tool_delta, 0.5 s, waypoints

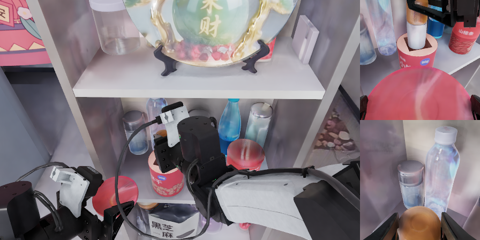R -49 426 417, -46 30 84, 87 0 49, 38. L -152 457 281, 57 35 74, 81 -6 -59, 90. Camera 625, -2 67 74, 100 3 0

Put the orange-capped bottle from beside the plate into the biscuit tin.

R473499501500501500490 L500500500500500500490
